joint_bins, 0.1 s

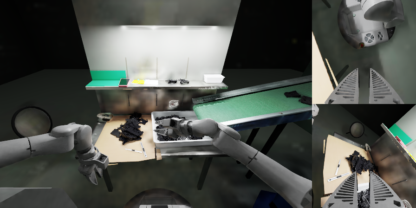R joints -73 -38 -32 -111 -15 -16 35, 349 13 257, 59 64 -49, 74 -20 64, 35. L joints 53 70 62 -108 18 22 -68, 149 333 66, 0 0 -100, -97 25 0, 29. Base. Camera -233 23 759, 86 -1 -51, 0 -100 0

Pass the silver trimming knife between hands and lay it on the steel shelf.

128 128 128 128 128 128 128 75 128 128 128 128 128 128 128 63 132 126 128
